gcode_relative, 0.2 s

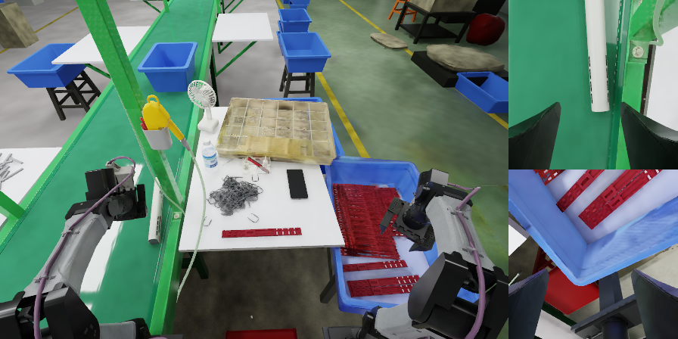R 241 -442 137, 21 -17 -96, -65 -76 -1, 83. L 354 380 161, 68 8 -73, 11 -99 -1, 58. Camera -94 0 816, 69 -1 -73, -3 -100 -1

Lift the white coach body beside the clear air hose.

T1 G91 G1 X-3.1 Y-12.0 Z-22.2 A0.7 B0.9 C-5.5 S77.4
T2 G91 G1 X13.8 Y3.5 Z-16.5 A0.2 B-1.8 C1.0 S57.0
